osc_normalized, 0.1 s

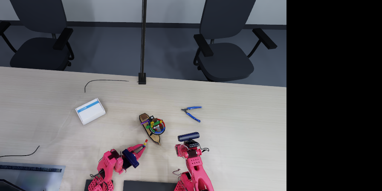R 157 -145 91, 45 11 -89, 19 -98 -2, 12. L 169 21 46, 68 -69 -25, -72 -69 -3, 10. Camera -105 24 878, 57 0 -82, 4 -100 3

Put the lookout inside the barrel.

[0.000, 0.000, 0.000, 0.000, 0.000, 0.000, 0.81, 0.045, -0.036, -0.005, -0.035, -0.032, 0.001, 1.00]
